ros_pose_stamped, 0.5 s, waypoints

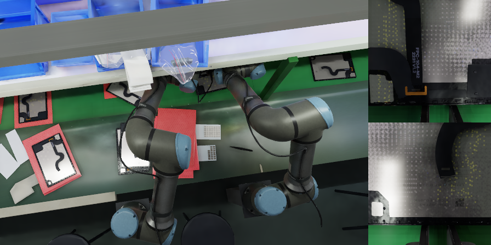R 676 -333 9, -2 -1 -100, 99 10 -2, 21. L 651 -75 10, -3 1 -100, -99 -10 3, 23. Camera 114 41 1422, 22 -3 -97, -14 -99 0
right_pose: {position: {x: 0.6763, y: -0.3327, z: 0.0094}, orientation: {x: -0.669, y: -0.743, z: 0.013, w: 0.004}}
right_gripper: {position: 0.0213}
left_pose: {position: {x: 0.6512, y: -0.0749, z: 0.0096}, orientation: {x: 0.742, y: -0.670, z: -0.016, w: 0.008}}
left_gripper: {position: 0.0229}

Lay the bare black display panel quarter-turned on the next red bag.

right_pose: {position: {x: 0.6780, y: -0.3053, z: 0.0249}, orientation: {x: -0.665, y: -0.747, z: -0.004, w: 0.010}}
right_gripper: {position: 0.0216}
left_pose: {position: {x: 0.6512, y: -0.0532, z: 0.0256}, orientation: {x: 0.743, y: -0.669, z: 0.024, w: 0.033}}
left_gripper: {position: 0.0233}
